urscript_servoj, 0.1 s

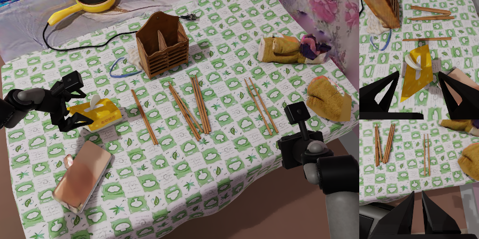R joints 20 44 27 -137 24 72 -30, 418 -343 111, 56 15 -81, 26 -97 0, 16. L joints -31 42 -33 -77 13 12 -57, 547 184 84, 22 -63 -74, -94 -34 0, 89. Camera 116 -73 809, 47 -1 -88, -2 -100 0
servoj([0.3457, 0.7713, 0.4707, -2.3868, 0.4110, 1.2584, -0.5164]) # right
rq_move(208) # right
servoj([-0.5411, 0.7390, -0.5786, -1.3493, 0.2347, 0.2109, -0.9862]) # left
rq_move(3) # left

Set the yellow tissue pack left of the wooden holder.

servoj([0.3463, 0.7750, 0.4720, -2.3854, 0.4127, 1.2575, -0.5220]) # right
rq_move(205) # right
servoj([-0.5345, 0.7261, -0.5767, -1.3332, 0.2228, 0.1997, -0.9839]) # left
